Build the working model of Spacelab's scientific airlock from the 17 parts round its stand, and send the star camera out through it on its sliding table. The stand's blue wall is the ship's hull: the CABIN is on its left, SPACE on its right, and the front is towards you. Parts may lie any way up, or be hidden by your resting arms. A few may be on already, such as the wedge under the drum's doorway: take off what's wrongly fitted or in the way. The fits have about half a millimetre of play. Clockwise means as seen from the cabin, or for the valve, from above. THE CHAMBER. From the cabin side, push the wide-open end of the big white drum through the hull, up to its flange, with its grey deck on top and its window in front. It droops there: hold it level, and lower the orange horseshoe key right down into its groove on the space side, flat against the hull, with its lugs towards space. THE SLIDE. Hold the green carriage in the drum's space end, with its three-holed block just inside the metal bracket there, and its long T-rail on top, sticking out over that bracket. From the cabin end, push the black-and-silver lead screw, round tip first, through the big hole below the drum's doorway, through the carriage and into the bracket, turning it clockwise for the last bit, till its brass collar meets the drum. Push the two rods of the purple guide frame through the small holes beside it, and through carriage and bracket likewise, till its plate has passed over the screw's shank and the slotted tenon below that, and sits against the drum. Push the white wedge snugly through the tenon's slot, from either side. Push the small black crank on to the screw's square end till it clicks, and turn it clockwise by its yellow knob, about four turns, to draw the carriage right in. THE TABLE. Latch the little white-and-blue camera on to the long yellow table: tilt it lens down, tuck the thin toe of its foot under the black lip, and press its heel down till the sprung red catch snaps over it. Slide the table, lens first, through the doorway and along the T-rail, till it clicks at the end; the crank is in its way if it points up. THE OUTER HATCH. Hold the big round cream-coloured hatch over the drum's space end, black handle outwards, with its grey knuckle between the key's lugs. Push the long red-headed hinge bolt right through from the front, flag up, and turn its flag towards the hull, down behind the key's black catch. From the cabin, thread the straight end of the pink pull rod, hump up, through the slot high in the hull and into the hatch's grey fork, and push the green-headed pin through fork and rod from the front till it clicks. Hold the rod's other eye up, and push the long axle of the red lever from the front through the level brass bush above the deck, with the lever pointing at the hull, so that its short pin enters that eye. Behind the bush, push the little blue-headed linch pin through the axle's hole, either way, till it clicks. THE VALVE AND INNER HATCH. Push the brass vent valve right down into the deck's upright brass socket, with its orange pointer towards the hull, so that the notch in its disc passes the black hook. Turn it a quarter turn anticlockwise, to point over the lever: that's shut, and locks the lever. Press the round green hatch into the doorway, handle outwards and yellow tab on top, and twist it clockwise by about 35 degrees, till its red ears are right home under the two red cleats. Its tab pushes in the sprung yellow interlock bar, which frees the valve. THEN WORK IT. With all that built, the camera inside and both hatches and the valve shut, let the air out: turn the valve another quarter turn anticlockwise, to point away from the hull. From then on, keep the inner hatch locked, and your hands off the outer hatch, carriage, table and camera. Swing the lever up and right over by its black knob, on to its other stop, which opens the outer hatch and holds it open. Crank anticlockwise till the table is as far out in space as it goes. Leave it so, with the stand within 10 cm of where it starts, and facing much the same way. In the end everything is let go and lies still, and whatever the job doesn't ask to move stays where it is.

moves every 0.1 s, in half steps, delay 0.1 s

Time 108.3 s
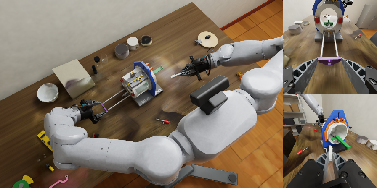C565 R549747389410538479478499597005e648663372 L453763349565559547559499420062e447668279

R499504497
hold
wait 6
L501502503
L504502505
L507502507
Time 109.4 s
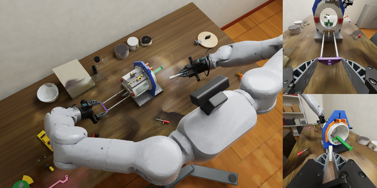C565 R549748389410538479478500597005e647664373 L453764349565560547560499420062e447668280

L509502508
L507500505
hold
L502500501
L503500502
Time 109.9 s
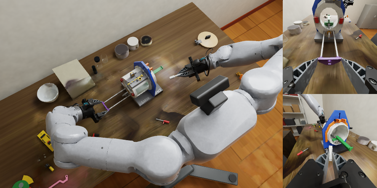C565 R549748389410538479478500597005e647664373 L454764351565559547560499420062e447668280

L505500503
L507500505
L507500505
L507500505
L507500505
